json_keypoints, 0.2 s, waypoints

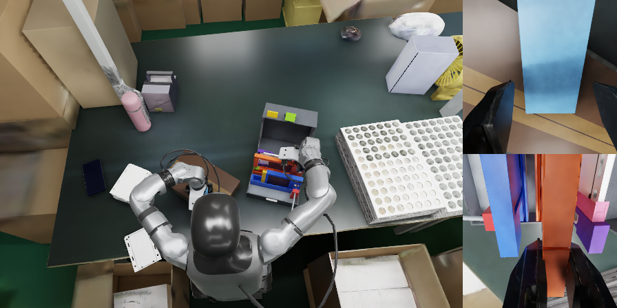R 316 -290 154, 5 -1 -100, 95 -30 5, 14. L 248 94 97, -3 1 -100, 11 99 1, 64. Camera -131 -30 1120, 47 0 -88, -5 -100 -2
{"right": {"points": [310.0, -288.8, 273.4, 300.3, -284.5, 152.6, 332.6, -294.5, 154.4]}, "left": {"points": [251.4, 92.4, 217.2, 252.2, 135.8, 97.7, 243.2, 52.2, 96.8]}}

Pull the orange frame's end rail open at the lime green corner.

{"right": {"points": [308.2, -288.4, 300.8, 302.6, -286.5, 180.5, 321.7, -292.4, 181.2]}, "left": {"points": [249.9, 100.3, 237.9, 243.3, 119.5, 116.9, 241.1, 68.0, 119.8]}}
